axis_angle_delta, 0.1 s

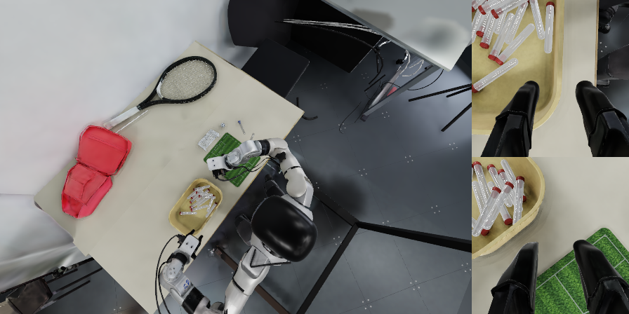R 315 -22 112, 41 54 -73, 80 -60 0, 30. L 204 231 103, 11 -63 -77, -99 -7 -8, 28. Camera 162 23 880, 15 -19 -97, -79 -61 0

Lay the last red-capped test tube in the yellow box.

done
